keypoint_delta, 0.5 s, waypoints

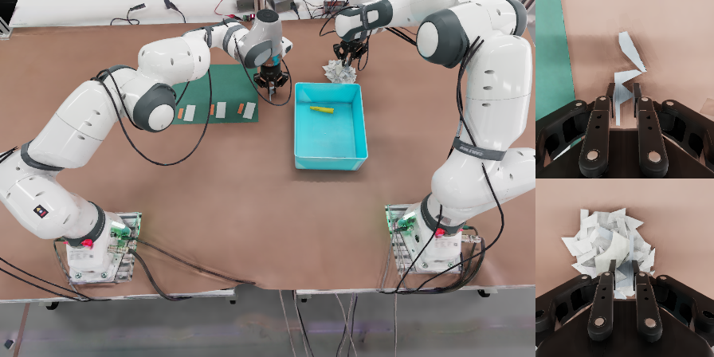R 301 974 983, 1 100 0, 100 -1 2, 20. L -1 1007 876, 4 100 4, 100 -4 2, 20. Camera 1028, -2 90 43, 100 2 0

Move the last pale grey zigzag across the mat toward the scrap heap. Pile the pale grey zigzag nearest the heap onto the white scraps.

R499502502520500498482501498 L498499499478501497518499499
